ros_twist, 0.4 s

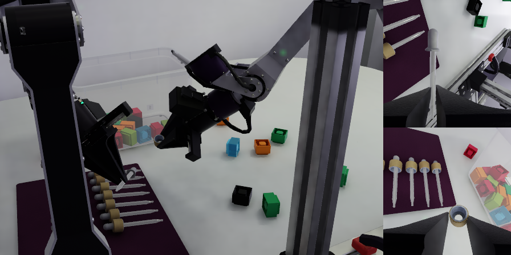R 384 26 76, 58 51 -64, 81 -38 44, 21. L 226 173 121, -53 -41 -75, -32 -72 62, 5. Camera -355 355 518, 79 -42 -46, -47 -88 0

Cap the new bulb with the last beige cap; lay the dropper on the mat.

right_twist: {linear: {x: -0.073, y: 0.049, z: 0.017}, angular: {x: -0.46, y: -0.47, z: 0.12}}
right_gripper: {position: 0.000}
left_twist: {linear: {x: 0.000, y: 0.000, z: 0.000}, angular: {x: 0.00, y: 0.00, z: 0.00}}
left_gripper: {position: 0.000}
